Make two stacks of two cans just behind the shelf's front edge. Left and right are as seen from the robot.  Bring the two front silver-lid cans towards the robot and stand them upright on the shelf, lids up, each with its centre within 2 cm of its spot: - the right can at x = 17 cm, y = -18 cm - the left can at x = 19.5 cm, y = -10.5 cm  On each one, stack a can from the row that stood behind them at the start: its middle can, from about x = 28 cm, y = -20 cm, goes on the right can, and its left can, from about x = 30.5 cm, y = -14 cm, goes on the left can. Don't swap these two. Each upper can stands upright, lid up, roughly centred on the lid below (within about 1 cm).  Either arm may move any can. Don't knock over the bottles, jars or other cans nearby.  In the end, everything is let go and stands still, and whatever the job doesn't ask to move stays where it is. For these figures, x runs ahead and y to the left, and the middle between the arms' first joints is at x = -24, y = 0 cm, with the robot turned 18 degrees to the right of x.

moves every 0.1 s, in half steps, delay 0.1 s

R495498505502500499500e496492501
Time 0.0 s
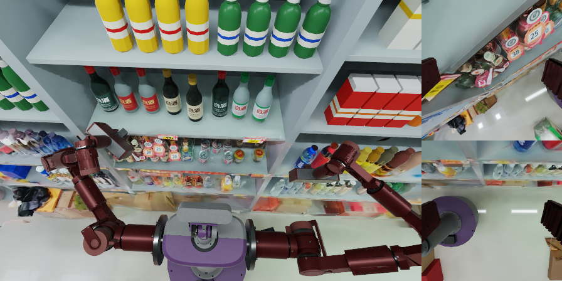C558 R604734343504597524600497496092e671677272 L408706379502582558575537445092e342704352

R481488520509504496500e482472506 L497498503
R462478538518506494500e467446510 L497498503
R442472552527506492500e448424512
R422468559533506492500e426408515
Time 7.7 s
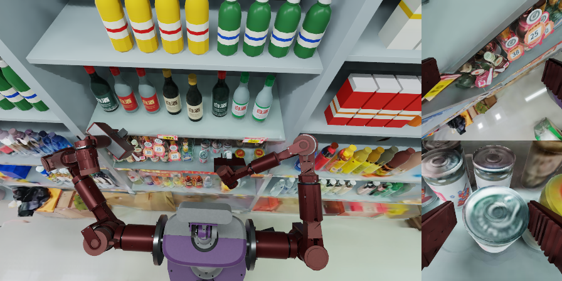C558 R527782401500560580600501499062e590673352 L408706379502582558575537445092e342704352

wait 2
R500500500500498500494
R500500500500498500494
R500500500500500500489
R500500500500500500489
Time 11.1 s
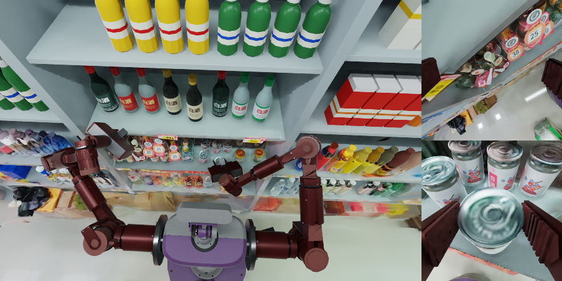C558 R514780390478560577596501526052e589667348 L408706379502582558575537445092e342704352

R498504500
R498504500
R498504500
R500504500
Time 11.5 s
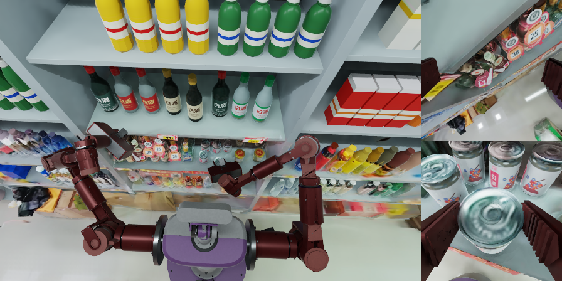C558 R514781390478559577596501526052e588668349 L408706379502582558575537445092e342704352

R500504500
R498504500
R499504498
hold
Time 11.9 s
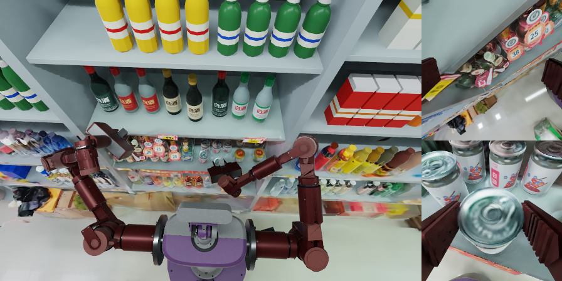C558 R513781390478559577596501526052e588669349 L408706379502582558575537445092e342704352

hold
Re507508506
Re507508506
hold
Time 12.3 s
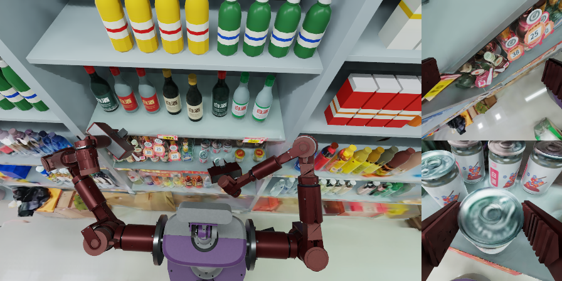C558 R514782390479559578597501526052e588669350 L408706379502582558575537445092e342704352

hold
hold
R500500500500500500514
R500500500500500498514
R500500500500500500505
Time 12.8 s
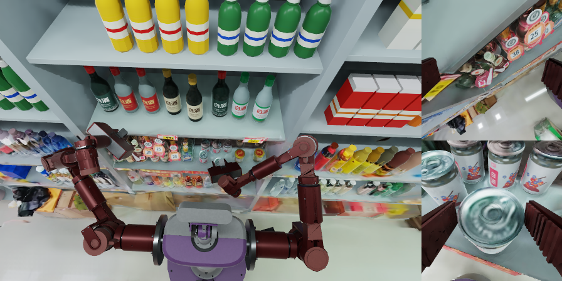C558 R514782390479559578597500526065e588669350 L408706379502582558575537445092e342704352

hold
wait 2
R496484507
R492468515
R475456517500494500500
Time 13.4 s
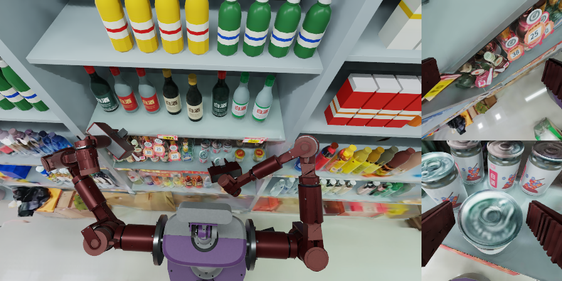C558 R513779392479559578597500526065e590668349 L408706379502582558575537445092e342704352

R461452515500490500500
R463460509500490500500
R468472504500492500500
R483486502
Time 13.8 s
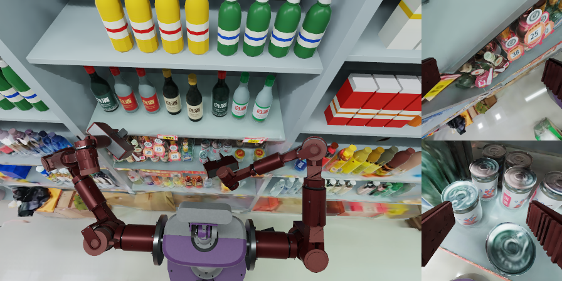C558 R505771394474560576594500533065e592664346 L408706379502582558575537445092e342704352

R498496500
hold
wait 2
R488504505500498500500
R477506509500494500500
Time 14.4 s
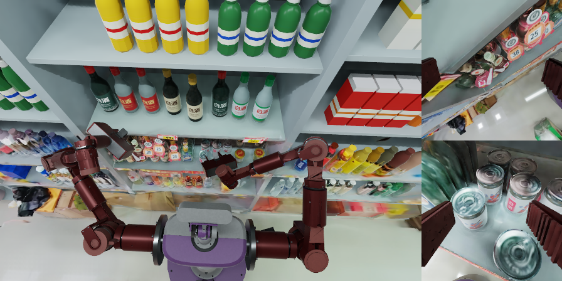C558 R504770394473559576594500534065e592664345 L408706379502582558575537445092e342704352

R475508510500494500500
R486504505
R486506505500496500500
R481510510
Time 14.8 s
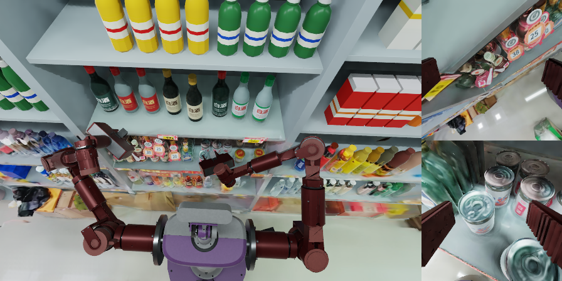C558 R499771396470559575593500537065e590665347 L408706379502582558575537445092e342704352

R479512511500494500500
R486508507
R490508506
R488512507
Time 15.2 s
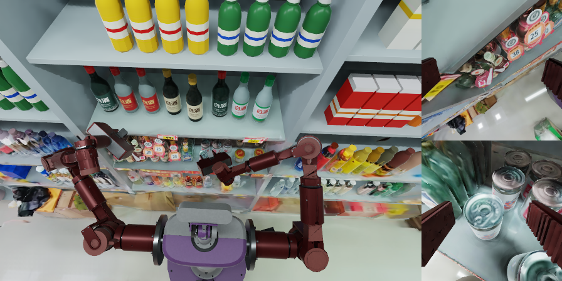C558 R496773398468559574592500540065e589668348 L408706379502582558575537445092e342704352

R487512509500498500500
R490510508
R494510507e502520515
R495512505e504522516
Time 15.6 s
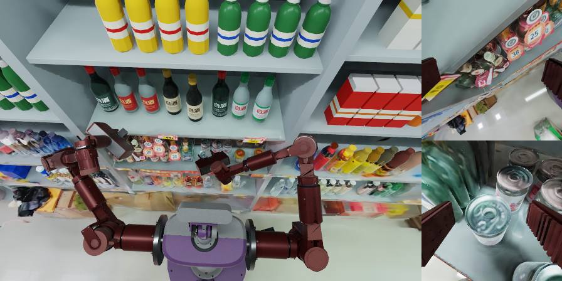C558 R494776399467560573591500541065e587670350 L408706379502582558575537445092e342704352

R495512505
R495510505
R497508503
R499506504
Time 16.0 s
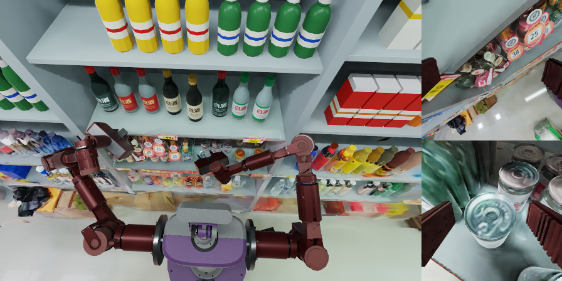C558 R493778400467559573591501541065e587673352 L408706379502582558575537445092e342704352

R499506504e508516510
R497506503e509520513
R499508504
R499506504
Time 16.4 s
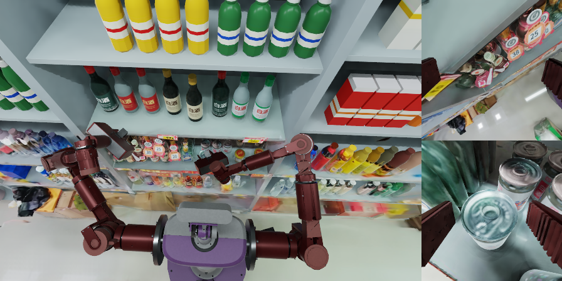C558 R493779401467560573591500541065e587676354 L408706379502582558575537445092e342704352

R500504502
R500504502
hold
R500504502e510516509
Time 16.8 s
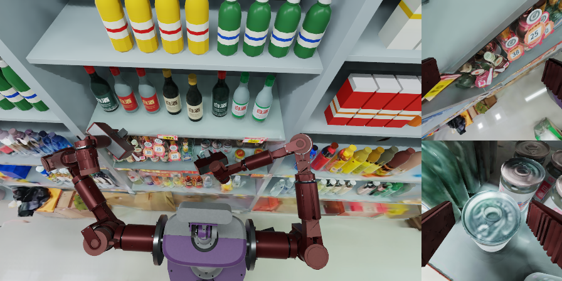C558 R492780401467559573591500541065e587677355 L408706379502582558575537445092e342704352

R500504502e512518511
R500504502
R500504502
R500504502
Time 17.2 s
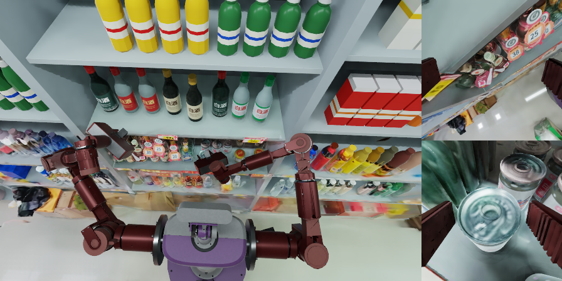C558 R492781402467560573591500541065e588679356 L408706379502582558575537445092e342704352

R500504502
R499504504
R499504504e508514508
Re510514509
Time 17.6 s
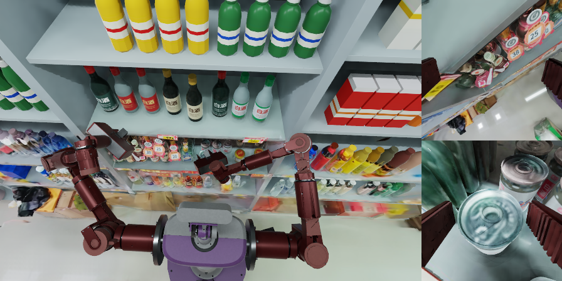C558 R492782402467560573591500541065e588680357 L408706379502582558575537445092e342704352

hold
hold
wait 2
R500500500500500500494
R500500500500500500494
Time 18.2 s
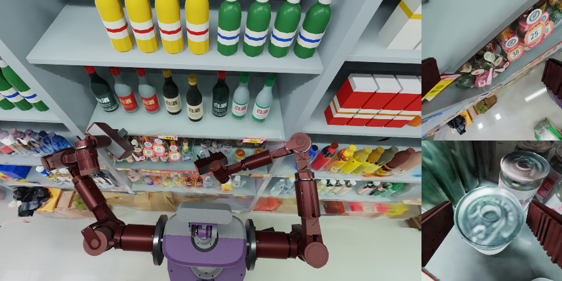C558 R492782403467560573591500541062e589682357 L408706379502582558575537445092e342704352

R500500500500500500489
R500500500500500500489
R500500500500500500489
R500500500500500500489
